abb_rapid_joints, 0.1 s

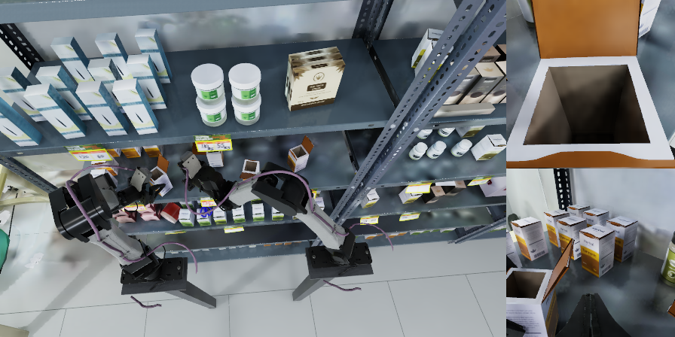R joints 61 134 76 51 14 2, 338 213 142, 68 72 -11, 72 -69 -1, 0. L joints 29 98 29 10 58 55, 319 322 67, 65 -62 -45, -69 -72 0, 56. Camera -190 -27 974, 51 -2 -86, -7 -100 -2
T_ROB_R: MoveAbsJ [60.9,133.8,76.4,51.1,14.3,2.3], vmax, fine, tool0;
T_ROB_R: g_MoveTo 0.0;
T_ROB_L: MoveAbsJ [28.9,98.5,29.2,10.1,58.5,55.0], vmax, fine, tool0;
T_ROB_L: g_MoveTo 56.0;

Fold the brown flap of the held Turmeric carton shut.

T_ROB_R: MoveAbsJ [60.9,134.9,76.3,50.9,14.9,1.9], vmax, fine, tool0;
T_ROB_L: MoveAbsJ [29.4,98.4,29.0,10.2,63.1,55.2], vmax, fine, tool0;
T_ROB_L: g_MoveTo 50.3;
